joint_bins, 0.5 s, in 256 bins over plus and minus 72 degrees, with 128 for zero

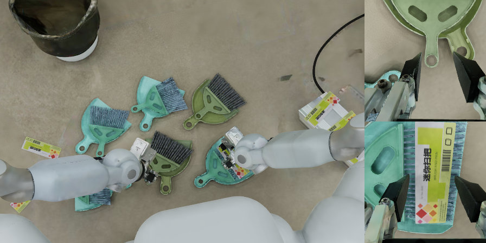R joints -13 47 -82 90 99 -24 36, 292 -199 30, 14 2 -99, 39 -92 3, 55. L joints -2 -52 92 -99 -101 27 -30, 288 88 99, 6 -19 -98, -67 -74 10, 35. Camera 88 22 1473, 25 -5 -97, -20 -98 0

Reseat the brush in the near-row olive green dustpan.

134 126 137 134 152 120 136 45 128 128 128 128 128 128 128 92
